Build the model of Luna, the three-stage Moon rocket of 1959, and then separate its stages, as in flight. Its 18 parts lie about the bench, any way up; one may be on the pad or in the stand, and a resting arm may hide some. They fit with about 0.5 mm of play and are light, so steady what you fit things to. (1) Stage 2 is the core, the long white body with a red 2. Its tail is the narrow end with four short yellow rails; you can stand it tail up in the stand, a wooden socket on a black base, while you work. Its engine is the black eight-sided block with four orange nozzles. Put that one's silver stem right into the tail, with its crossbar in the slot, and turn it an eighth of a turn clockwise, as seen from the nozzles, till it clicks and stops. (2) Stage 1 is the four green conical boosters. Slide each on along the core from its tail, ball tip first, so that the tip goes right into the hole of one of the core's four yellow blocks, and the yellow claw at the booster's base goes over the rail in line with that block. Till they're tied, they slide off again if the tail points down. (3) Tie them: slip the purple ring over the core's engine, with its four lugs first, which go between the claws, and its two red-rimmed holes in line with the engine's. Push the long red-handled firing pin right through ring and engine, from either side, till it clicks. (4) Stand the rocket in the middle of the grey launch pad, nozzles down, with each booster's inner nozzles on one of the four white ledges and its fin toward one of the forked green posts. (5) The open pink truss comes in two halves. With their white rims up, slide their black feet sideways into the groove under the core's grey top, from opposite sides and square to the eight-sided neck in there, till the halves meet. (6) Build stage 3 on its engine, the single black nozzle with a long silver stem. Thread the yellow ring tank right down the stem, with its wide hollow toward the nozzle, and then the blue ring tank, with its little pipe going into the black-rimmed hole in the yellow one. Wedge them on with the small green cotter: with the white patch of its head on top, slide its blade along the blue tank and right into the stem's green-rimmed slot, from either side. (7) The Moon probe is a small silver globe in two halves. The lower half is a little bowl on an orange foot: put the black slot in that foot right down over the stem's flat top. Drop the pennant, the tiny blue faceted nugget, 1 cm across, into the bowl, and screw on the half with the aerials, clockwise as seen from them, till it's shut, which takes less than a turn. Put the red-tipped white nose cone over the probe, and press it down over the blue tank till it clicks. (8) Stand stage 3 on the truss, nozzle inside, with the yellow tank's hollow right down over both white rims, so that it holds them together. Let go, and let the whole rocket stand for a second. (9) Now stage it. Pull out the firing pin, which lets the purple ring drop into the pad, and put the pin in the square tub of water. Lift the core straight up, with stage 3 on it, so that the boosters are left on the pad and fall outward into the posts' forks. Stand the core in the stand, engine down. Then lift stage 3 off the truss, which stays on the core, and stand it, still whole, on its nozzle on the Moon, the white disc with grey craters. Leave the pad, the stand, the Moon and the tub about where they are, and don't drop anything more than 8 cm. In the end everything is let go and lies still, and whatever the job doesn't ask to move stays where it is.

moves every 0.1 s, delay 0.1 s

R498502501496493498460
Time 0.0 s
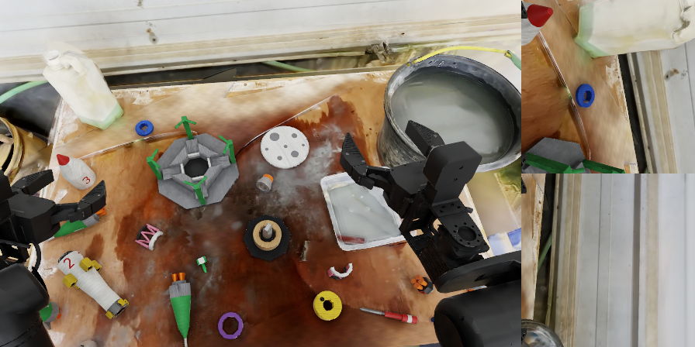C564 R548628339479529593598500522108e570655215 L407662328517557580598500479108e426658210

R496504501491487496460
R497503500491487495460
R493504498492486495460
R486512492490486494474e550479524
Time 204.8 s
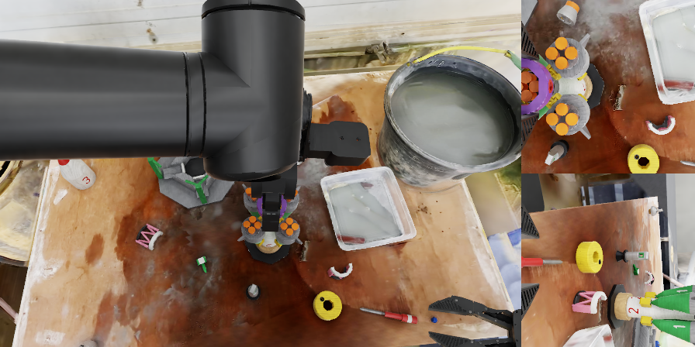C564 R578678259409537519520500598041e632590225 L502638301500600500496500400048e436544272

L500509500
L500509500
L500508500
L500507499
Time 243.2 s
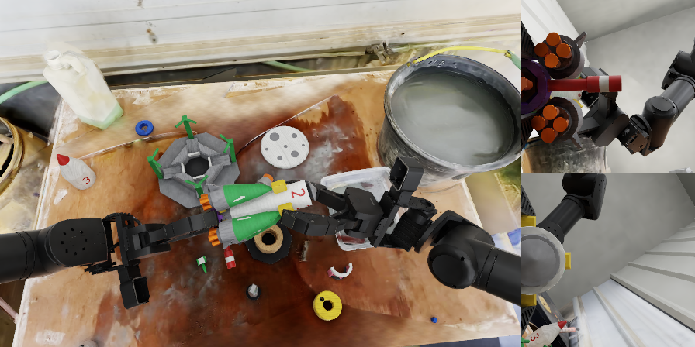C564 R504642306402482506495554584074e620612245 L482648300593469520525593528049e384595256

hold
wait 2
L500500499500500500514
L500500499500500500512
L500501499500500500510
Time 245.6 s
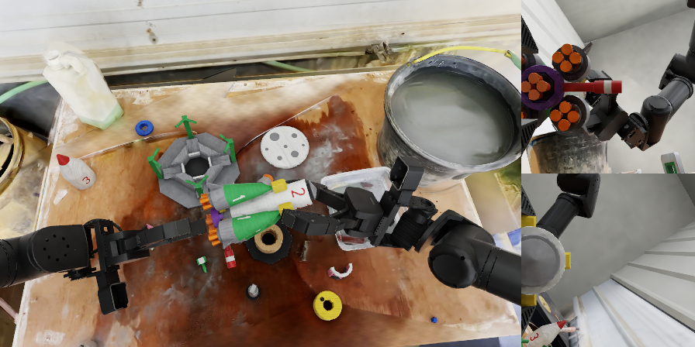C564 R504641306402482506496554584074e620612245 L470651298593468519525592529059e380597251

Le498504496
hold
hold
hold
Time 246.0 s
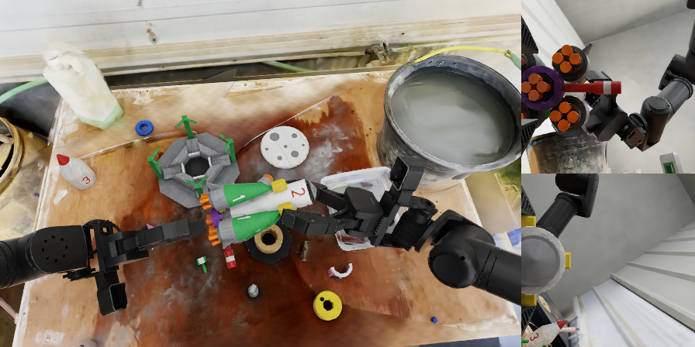C564 R504641306402482506496554584074e620612246 L470652298593468519526592529059e379597249

hold
R491490509504498493490 L493483497499501494500
R483480517508495487490 L487465494498502488500
R482473522510494486490 L479467493499500491500
R483477521509494486490 L474476493501499497500
R486484515506496490490 L477484494
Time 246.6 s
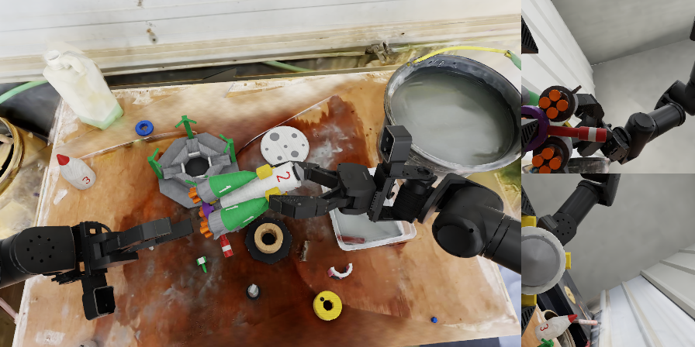C564 R498636312400499499498547589074e619607251 L464642295589459519535590527059e376595245

R484484517507496490490 L477497494502500505500
R481488519508494486490 L473509492502500512500e485495470
R487487516507496491490 L481508497501499509500e489499477
R486487518507496491490 L493498502
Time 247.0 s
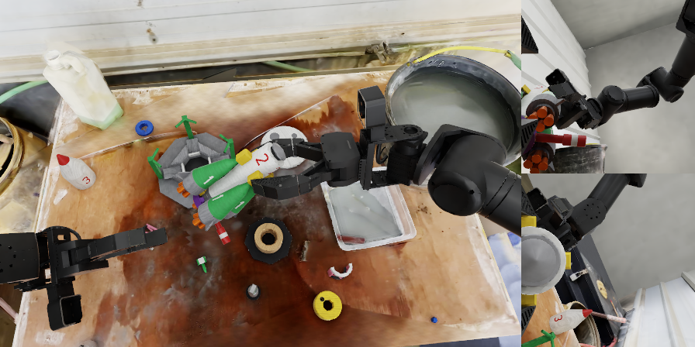C564 R491631317402516492498538593074e615604260 L454642291593468519526592528059e371592236

R482495520507495485490 L501498500
R476489523509494485490
R476489524510493485490
R477495523509493484490
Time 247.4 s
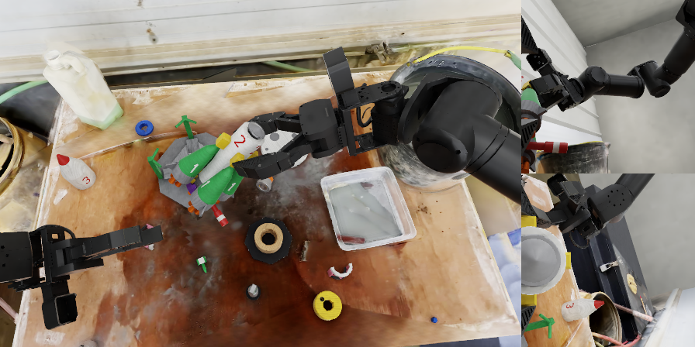C564 R484629324408536487497528596074e606600271 L453642292593469519525592529059e371592234

R476495524509493484490
R476497523509493484490
R476499523509493484490
R476502523509493484490
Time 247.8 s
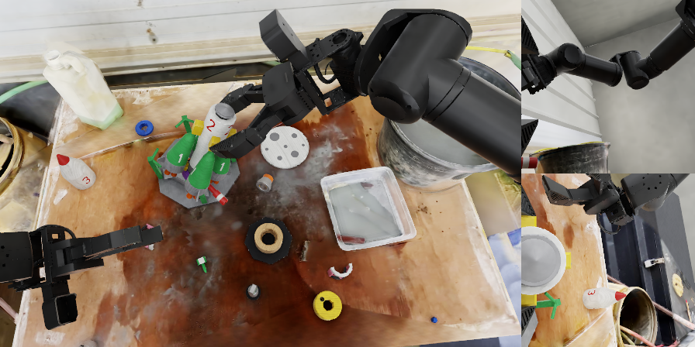C564 R475629332420558483491516598074e589591284 L453642291593469519525592529059e371592234

R476503523509493484490
R478505520508494485490
R482505518507496487490 Le499504496
R487505515505497489490 Le499505495
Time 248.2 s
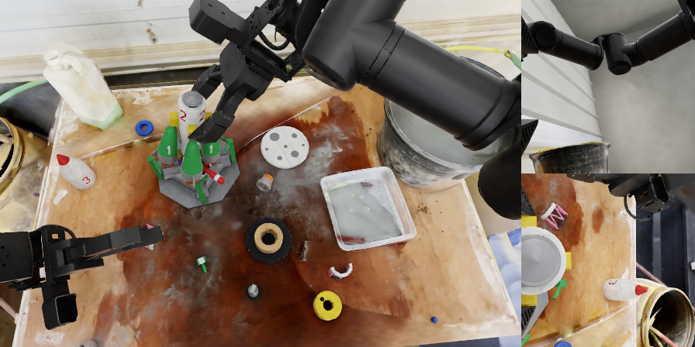C564 R465631340436575484483507598074e571582291 L453642291593469519525592529059e371592234

R493503510503498494490
R494502509503499496490
R495504510503499495490
R493503508503498495490
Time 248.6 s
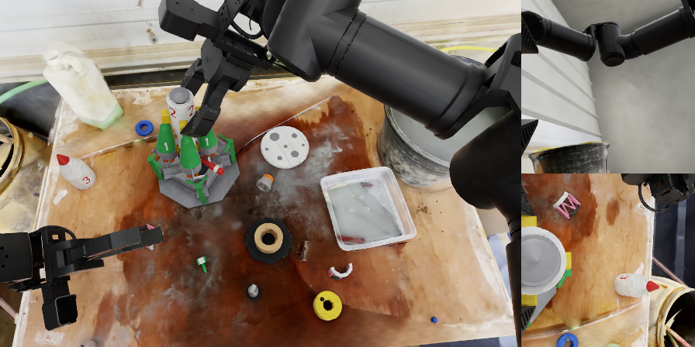C564 R461632343444581485480504598074e561578292 L453642291593468519526592529059e370593233

R494503507503499495490
R496503508503499496490
R496503507502499496490
R497503507502500496490
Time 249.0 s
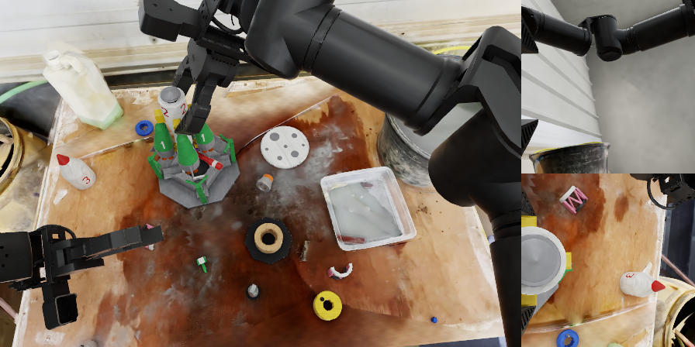C564 R459633344449585486476502597074e554576292 L453642291593468519526592529059e370593233

R496502507502499496490
R498501505
R500501504
R502501504
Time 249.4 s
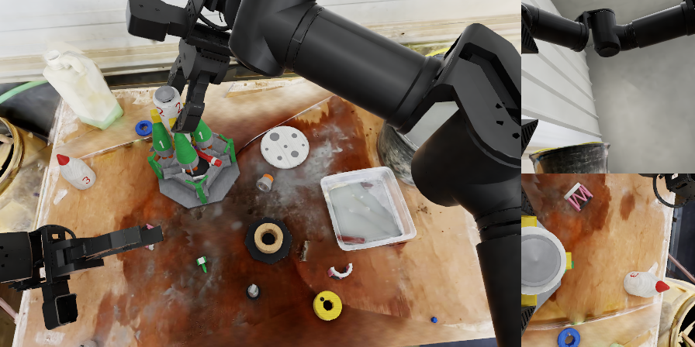C564 R457634345452587486474501597074e549575292 L453642291593468519525592529059e370593233

R502501504
R502501504
R501500502
hold
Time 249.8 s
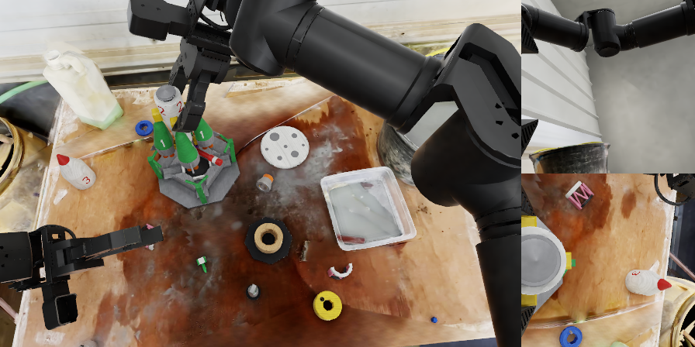C564 R457634346453587487475501597074e549575292 L453642291593468519525592529059e370593232

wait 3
R503502501500500501490 L510504509500495506513
R505504502 L520507518501490512513
R504506502 L521502521501488512510
R502507500 L520502521500488512500
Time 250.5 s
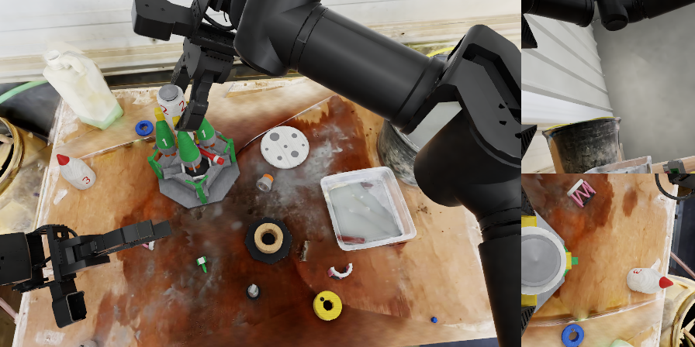C564 R458634347452587487475500597074e550576292 L458645297594481528510595530070e369593229

R501510500 L516503519498488512500
R501512500 L514503518496488511500
R501514500 L510503517494488510500
R501514500 L509503515493488509500
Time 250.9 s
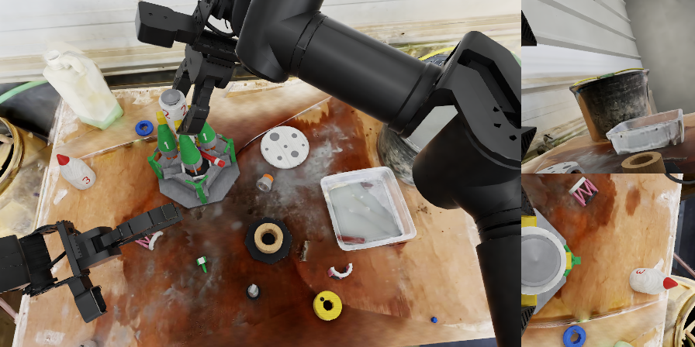C564 R458638347452587487475500597074e550577292 L463649305589501546487596523072e367592223

R501514499 L506504514493488509500
R501514500 L504504512492489510500
R501515500 L501504510490489510500
R501515500 L500503509490490509500
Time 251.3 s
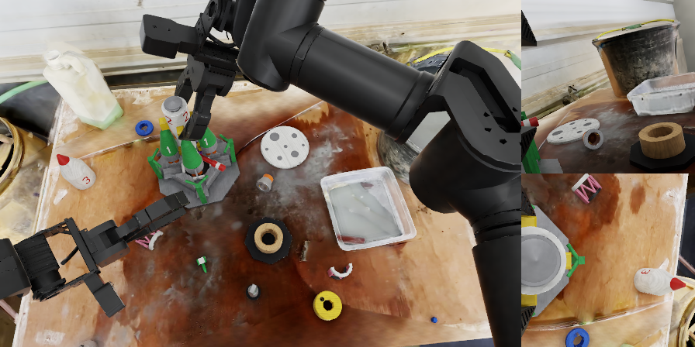C564 R458643347452587488475500597074e550580292 L463654311577522560469595506072e367591219

R501515499 L499504507490491509500
R501514499 L497505506489490509500
R501514499 L495505504488491508500
R501514500 L495505503488492508500
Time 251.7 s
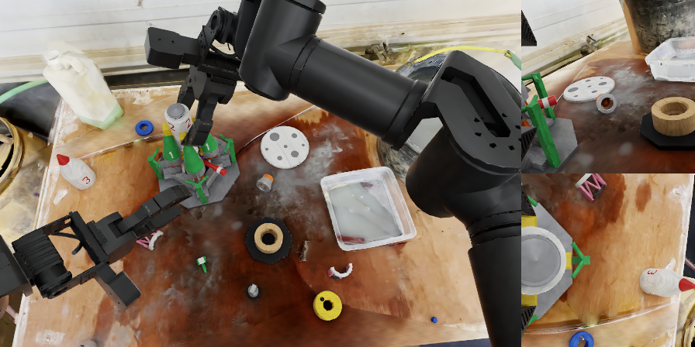C564 R458648347452587487475500597074e550583292 L461658314563543564457589483072e366590219

R501510500 L493506503488492509500
R500504499 L493506501488493509500
L492507500488493509500
L491507500488493509500
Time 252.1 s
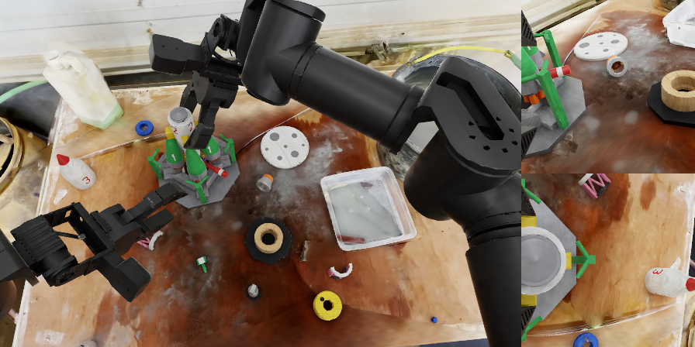C564 R459651347452587487475500597074e550584292 L456663314548563561450577460072e367589222

L490508498487493509500
L489508498487493509500
L488509497486494509500
L487509497486494509500
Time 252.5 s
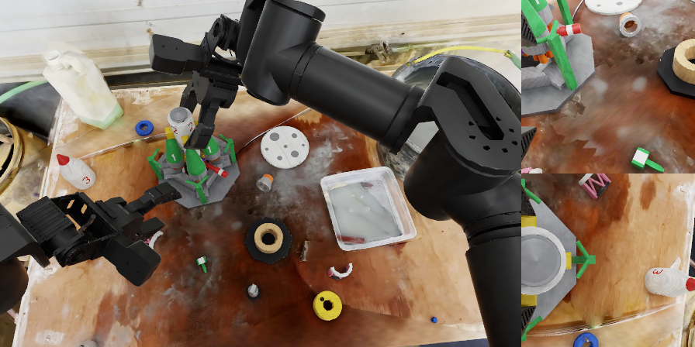C564 R459651347452587487475500597074e550584292 L451668312533581549446559440072e369586229

L485510499487493509500
L485511497487493509500
L485512496486493509500
L485512496485494508500
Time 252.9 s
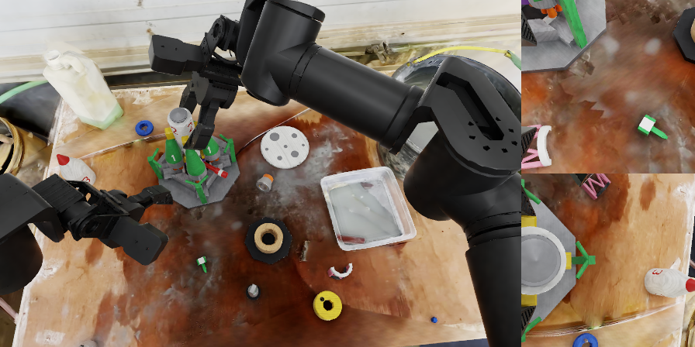C564 R459651347452587487475500597074e550585292 L444673309517593532447536423072e372583238

L486511496487494507500
L487510497489495506500
L491509495490496505500
L495505499495498503500
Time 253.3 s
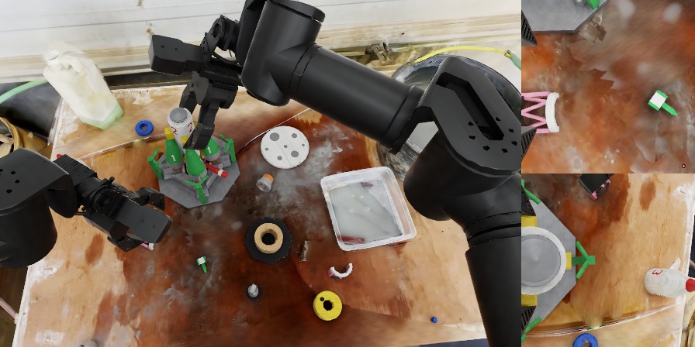C564 R459651347452587487475501597074e550585292 L439678306507599515451516414072e375582246

L497504499496498502500
L496505497495498502500
L496505497495498502500
L497505497495498502500
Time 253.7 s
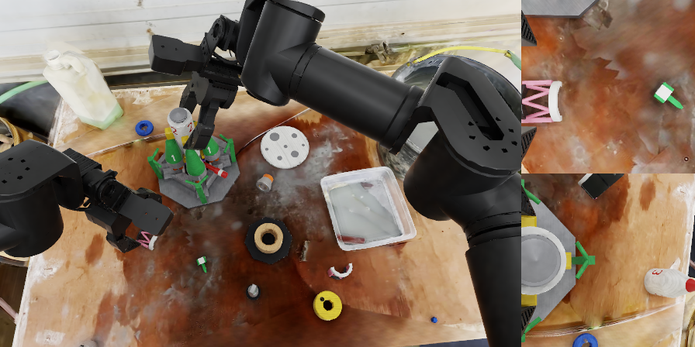C564 R459651347452587487475501597074e550585292 L437680305503600508454508412072e377581249

L497505497496498502500
L496505497496498502500
L497504497496499502500e506496507
L499503499e505496506
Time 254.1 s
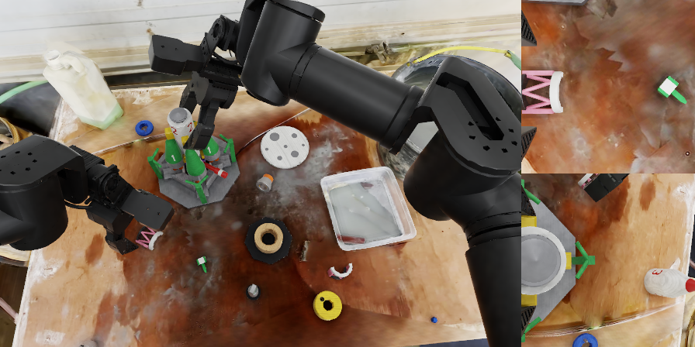C564 R459651347452587487475501597074e550585292 L435681304501600501456501410072e379581251

hold
hold
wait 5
R499502500
R499504499
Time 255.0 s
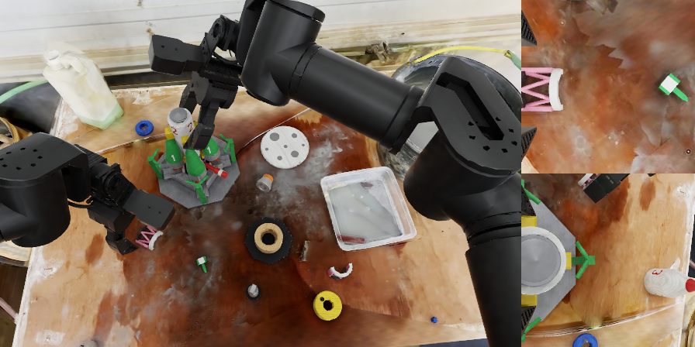C564 R459651347452587487475501597074e550585292 L435682304500600500456500410072e380581252

R500506500
R501507501
R501508501
R502508501
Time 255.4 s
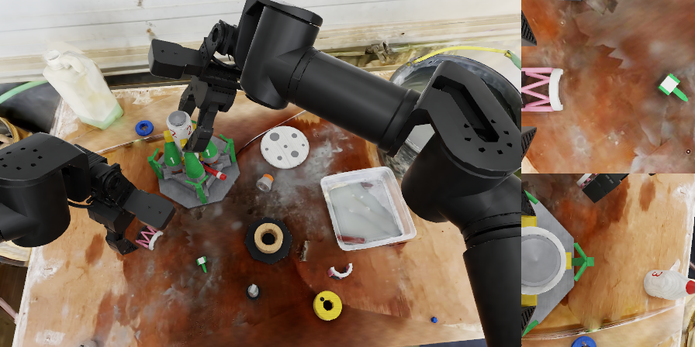C564 R458653346451586487475501597074e550586292 L435682304500600500456500410072e380581252

R502508501
R501508501
R501506501
R502504501
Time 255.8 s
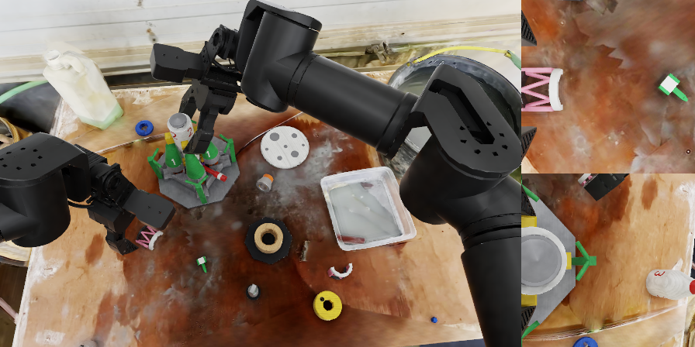C564 R458655347451586487475500597074e550587292 L435682304500600500456500410072e380581252

R503504501
R503504501
R503504501
R503504501
R503504501
R502504501
R502504501
R502504501
R502504500
R502504500
R502504501
R503502501
R502501500
R502501500
R503501500
R503501501
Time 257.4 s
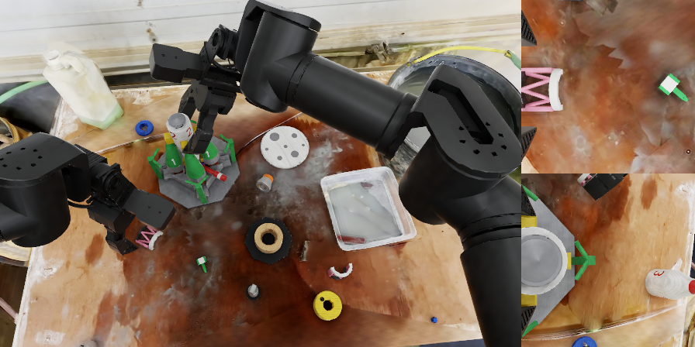C564 R457655347451586487475500597074e549587292 L435682304500600500456500410072e380581252

R503501501
R502501501
R502501501
R502501501
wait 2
L500508499
L500514498
L499516495
